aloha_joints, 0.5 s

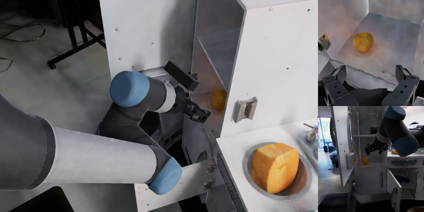R joints -171 -54 103 -187 -93 2, 728 235 115, 74 7 -67, 9 -100 0, 80. Camera 303 -251 807, 36 57 -74, 85 -53 0
[-2.990, -0.939, 1.801, -3.264, -1.617, 0.040, 0.94]

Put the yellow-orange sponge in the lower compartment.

[-2.992, -1.059, 1.886, -3.183, -1.633, 0.058, 0.94]
